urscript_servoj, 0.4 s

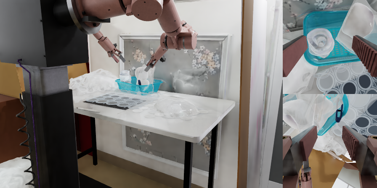R joints -37 87 103 -48 44 85 68, 580 -58 189, 17 70 -69, -84 -27 -47, 39. L joints -131 -90 121 -92 -11 82 -38, 631 184 207, 60 -28 -75, -30 -95 12, 68. Camera -573 -794 358, 80 55 -24, 56 -83 -1
servoj([-0.6396, 1.5255, 1.8020, -0.8319, 0.7608, 1.4809, 1.1842]) # right
rq_move(132) # right
servoj([-2.2932, -1.5662, 2.1044, -1.6084, -0.1901, 1.4396, -0.6556]) # left
rq_move(43) # left

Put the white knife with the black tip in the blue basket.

servoj([-0.6765, 1.5007, 1.8233, -1.0059, 0.7544, 1.6121, 1.2534]) # right
rq_move(129) # right
